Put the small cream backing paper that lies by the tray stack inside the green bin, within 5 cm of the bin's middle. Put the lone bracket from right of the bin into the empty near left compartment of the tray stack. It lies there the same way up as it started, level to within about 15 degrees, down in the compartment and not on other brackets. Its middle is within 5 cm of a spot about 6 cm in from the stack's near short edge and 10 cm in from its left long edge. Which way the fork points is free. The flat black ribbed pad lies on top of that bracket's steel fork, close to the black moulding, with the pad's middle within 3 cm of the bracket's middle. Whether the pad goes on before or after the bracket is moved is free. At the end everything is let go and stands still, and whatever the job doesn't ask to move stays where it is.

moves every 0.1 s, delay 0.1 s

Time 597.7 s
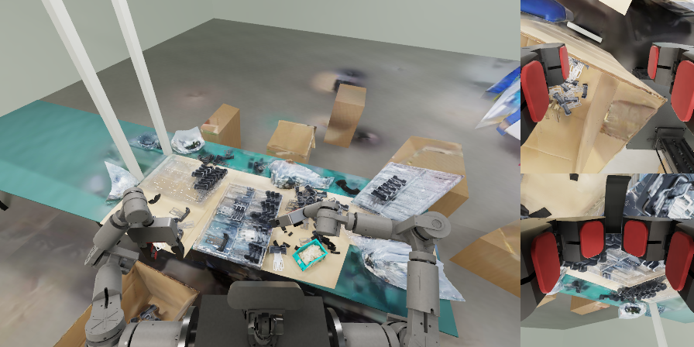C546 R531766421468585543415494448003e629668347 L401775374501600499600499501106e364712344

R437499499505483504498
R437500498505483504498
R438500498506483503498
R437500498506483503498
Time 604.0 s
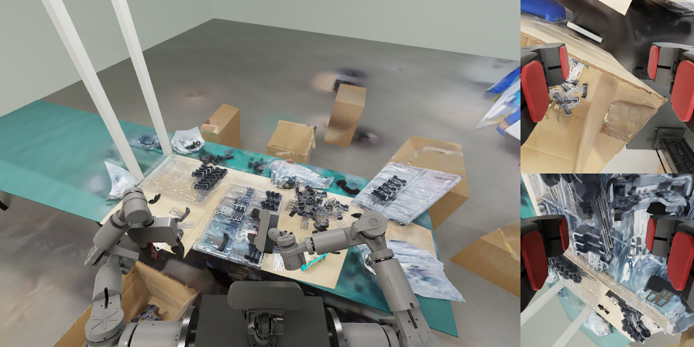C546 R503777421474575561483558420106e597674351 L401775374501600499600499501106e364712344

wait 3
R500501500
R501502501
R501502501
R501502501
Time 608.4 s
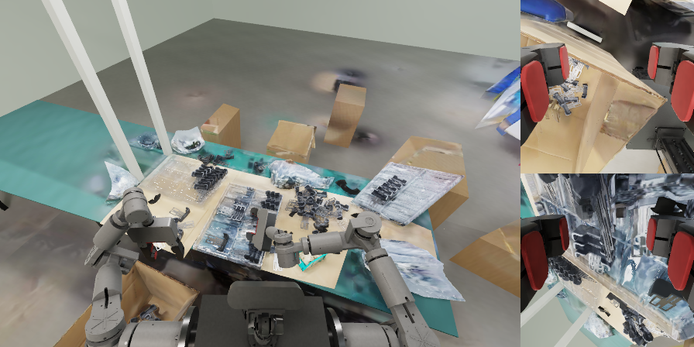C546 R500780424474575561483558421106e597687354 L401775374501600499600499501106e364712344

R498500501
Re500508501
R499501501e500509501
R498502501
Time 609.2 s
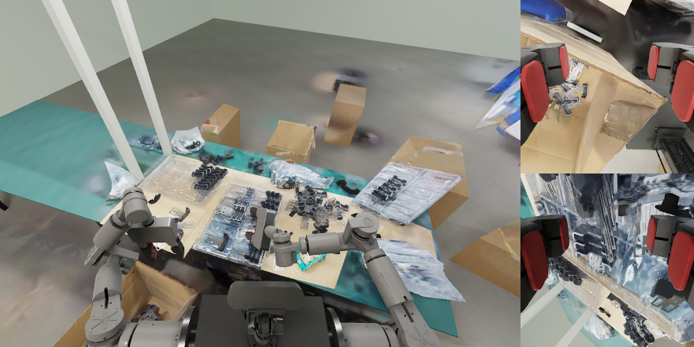C546 R499780425474575561483558421106e595690354 L401775374501600499600499501106e364712344

R499502502
R499502501e500509501
R498501501e499510500
R498501502
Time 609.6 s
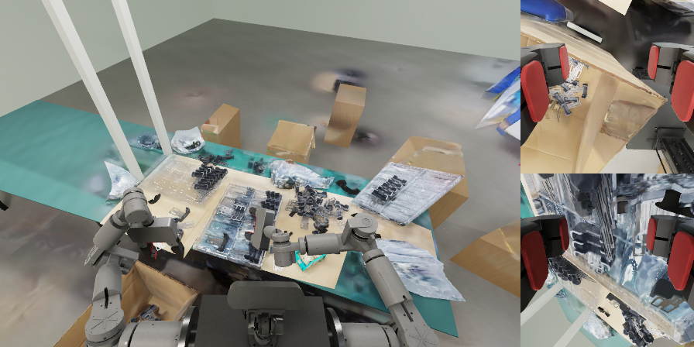C546 R498781426474575561484558420106e595691354 L401775374501600499600499501106e364712344

R499502502
R498501502
hold
R500500500
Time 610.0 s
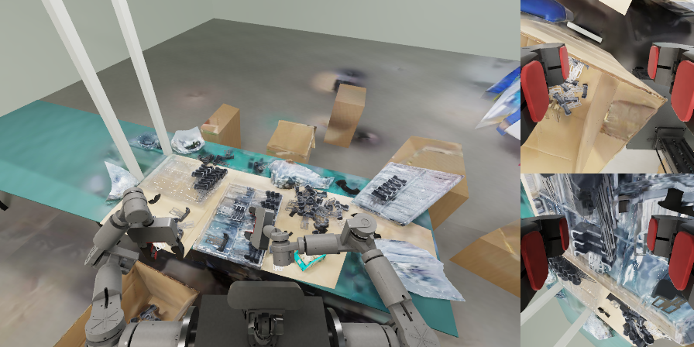C546 R498781427474575561484559421106e594692354 L401775374501600499600499501106e364712344

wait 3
R500497499
R499494497501500499500
R502493494
R505492492
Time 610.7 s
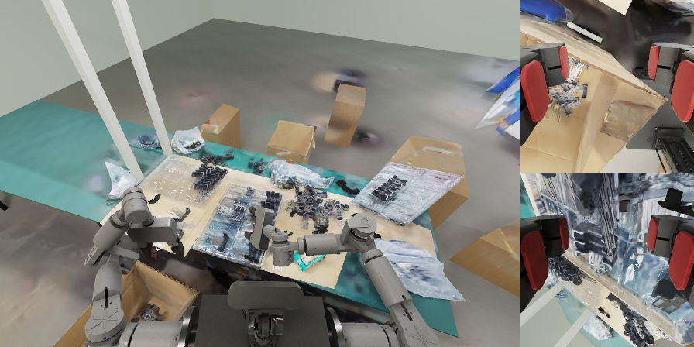C546 R498780425474575561485559421106e595691354 L401775374501600499600499501106e364712344

R509494491
R515497492
R516500493
R515501494
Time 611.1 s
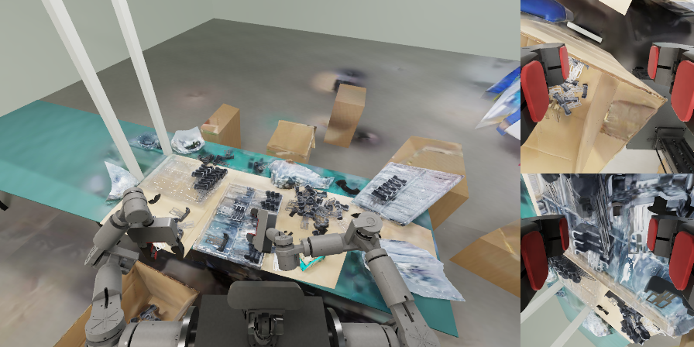C546 R503778421474575561485559421106e598690354 L401775374501600499600499501106e364712344

R510502498
R505503502e507507501
R502502501e504507501
hold
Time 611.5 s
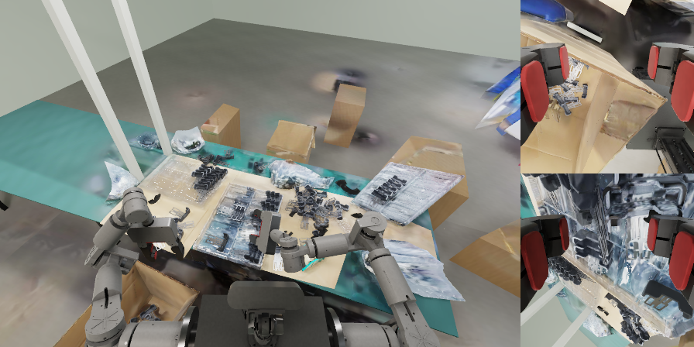C546 R505778421474575561484559421106e602690355 L401775374501600499600499501106e364712344

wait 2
R501501501
R501502501
R500503501
R500502501
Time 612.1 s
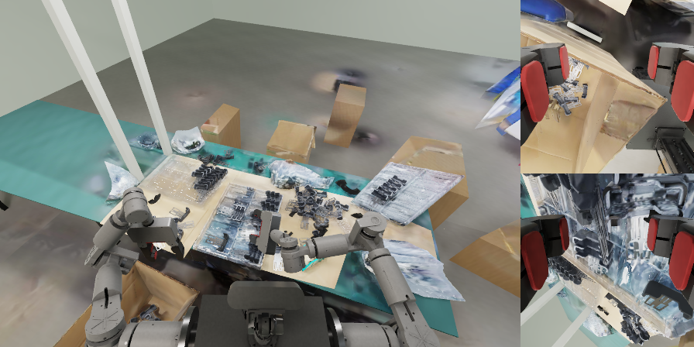C546 R505779421474574561484559421106e602691355 L401775374501600499600499501106e364712344

R500500500
hold
R499500500
R498499500
R498499500
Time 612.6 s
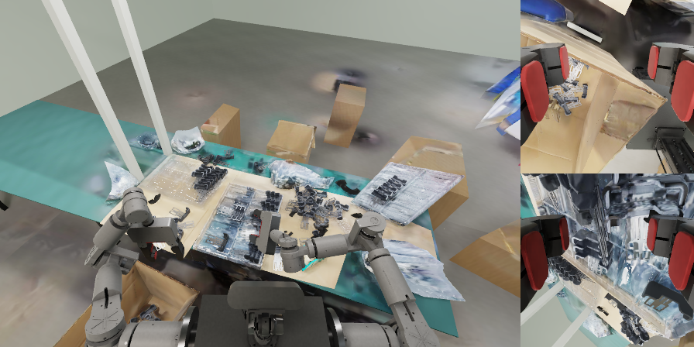C546 R505779421474575561484559421106e601691355 L401775374501600499600499501106e364712344

hold
hold
hold
R497499500499500499500
R495498499499501497500
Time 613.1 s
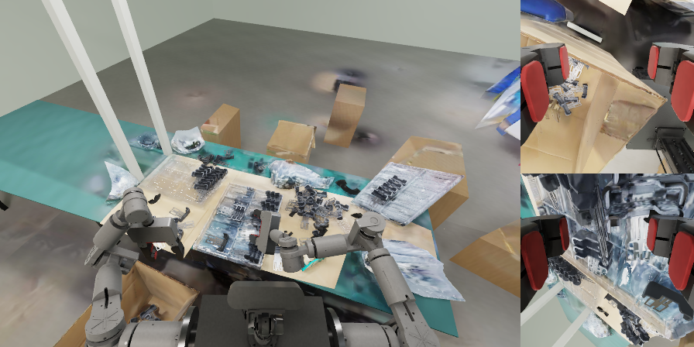C546 R505779421475575561485559421106e599691355 L401775374501600499600499501106e364712344

R494499497498501495500
R495500496497500494500
R496501496497500493500
R497502496497501493500
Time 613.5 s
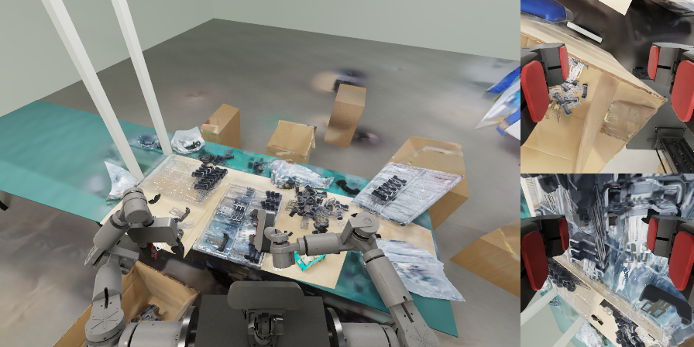C546 R504779421483579558489557419106e591689353 L401775374501600499600499501106e364712344

R497503497497501494500
R498504498497501495500
R499504500499500497500
R499502501
